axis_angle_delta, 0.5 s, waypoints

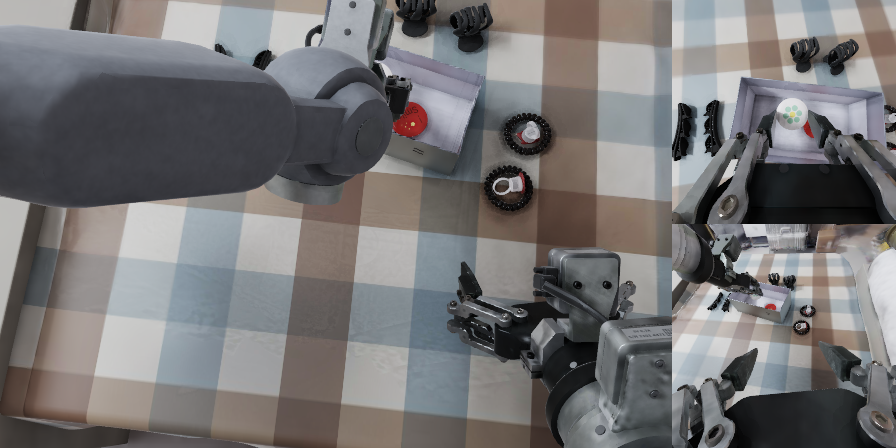R 383 -175 157, 66 15 -74, 22 -98 0, 88. L 593 -36 54, 53 -11 -84, -14 -99 4, 43. Camera 247 -39 745, 25 4 -97, 11 -99 -1

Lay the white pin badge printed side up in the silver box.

right position: 0.4 0.6 0.5; rotation: -0.49 -0.04 -0.87 0.4
left position: 1.0 0.5 -3.2; rotation: 0.78 -0.43 0.46 2.0; gripper: 5.6
